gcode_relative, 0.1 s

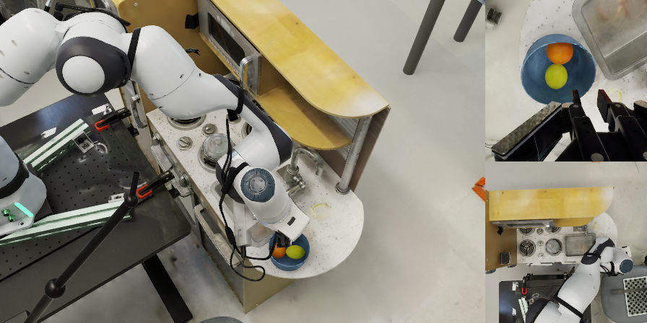R 566 -390 192, 30 2 -95, 45 88 16, 25. Camera 191 -794 1363, 28 46 -84, 86 -51 0

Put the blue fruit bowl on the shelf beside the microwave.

G91 G1 X-0.3 Y5.7 Z-3.0 A0.4 B-1.9 C0.7 S25.9
